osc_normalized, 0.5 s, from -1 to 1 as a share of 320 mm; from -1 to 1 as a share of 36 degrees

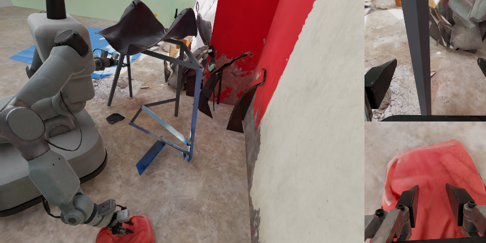R -32 -659 63, 52 -23 -82, -41 -91 0, 35. L 472 442 364, 89 33 -30, 34 -94 -2, 93. Camera -152 -1059 1014, 52 59 -62, 79 -61 9

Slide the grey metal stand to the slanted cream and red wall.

[0.000, 0.003, 0.096, 0.000, 0.000, 0.000, -0.08, 0.049, 0.029, -0.011, -0.002, -0.055, 0.079, -0.81]
